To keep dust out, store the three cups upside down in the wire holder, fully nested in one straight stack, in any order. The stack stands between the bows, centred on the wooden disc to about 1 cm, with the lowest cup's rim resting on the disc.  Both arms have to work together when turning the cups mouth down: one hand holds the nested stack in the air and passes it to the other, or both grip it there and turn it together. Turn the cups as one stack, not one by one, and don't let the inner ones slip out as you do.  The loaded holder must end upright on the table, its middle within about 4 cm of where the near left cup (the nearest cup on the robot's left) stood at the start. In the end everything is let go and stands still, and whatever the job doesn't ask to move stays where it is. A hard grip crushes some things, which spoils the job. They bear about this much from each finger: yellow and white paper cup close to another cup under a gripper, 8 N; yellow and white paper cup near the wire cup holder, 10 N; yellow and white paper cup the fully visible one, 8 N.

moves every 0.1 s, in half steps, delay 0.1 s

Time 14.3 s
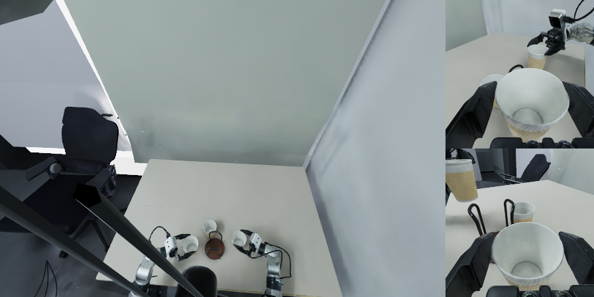C545 R518744338413515547548501588071e548740272 L469728328591518537538500407071e418741276

R484494498499494502500 L549440514497524498500
R487496498 L531466508493516500500
R490498497500496500500 L540482513493514500500
R491498498502496501500 L556488519496516499500
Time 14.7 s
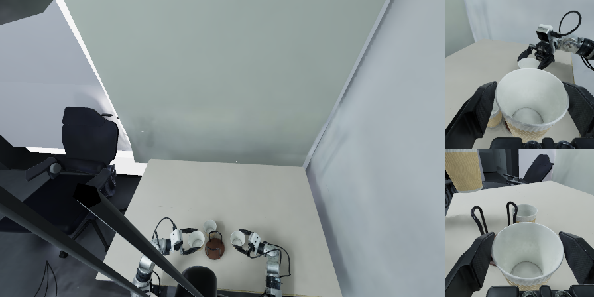C545 R516743338412515545546501589071e548740272 L476720329595518526527499404071e420737288

R491498498 L572482523498522499500
R493498500e506492502 L573494526499520502500
R494502498e507492500 L575498530499520502500
R497502498 L576500529499520502500
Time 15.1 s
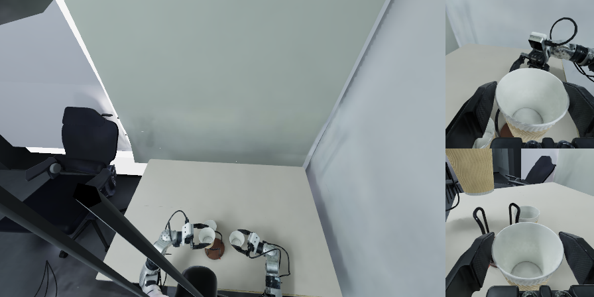C545 R515742338411514544544501590071e548740272 L490718333598517512512498401071e426734297

L552500524499512502500
L551500522499512502500
L553494522503514500500
L556490522503514500500
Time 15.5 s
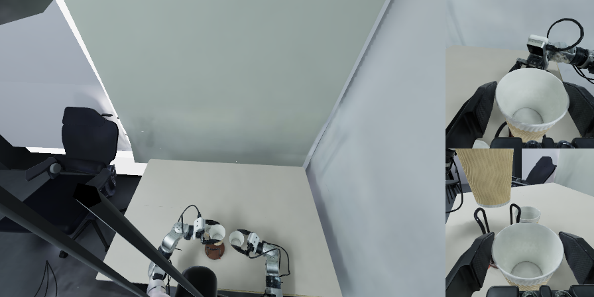C545 R515743338411514544544501590071e549739272 L501718336598518501502497400071e434732303

L545494520503510500500
L537494517503508500500
L529490514503508500500
L523488512503506500500
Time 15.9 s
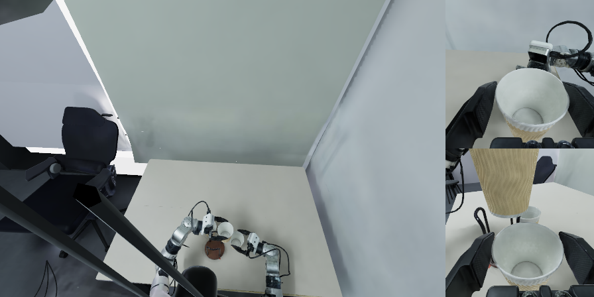C545 R515743338411514544544501590071e549739272 L508719338598518495496496400071e440729307

L520488510504504498500
L518488509504504498500
L517484507506504499500
L517484507506504499500
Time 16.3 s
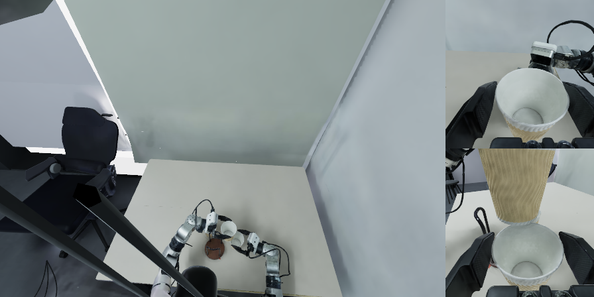C545 R515743338411514544544501590071e549739272 L512719340598519493493496400071e443727308

L517484507504506498500
L512484507
L506484505
L503486502
